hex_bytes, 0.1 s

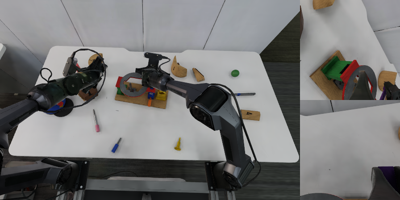R 32 640 486, 11 71 69, 99 2 -17, 19. L -200 535 396, 21 65 73, 51 -71 48, 56. Camera 765, 2 90 44, 100 -2 0

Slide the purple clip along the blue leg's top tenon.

8037FF7FC800800800FFF8008008008008008006FE
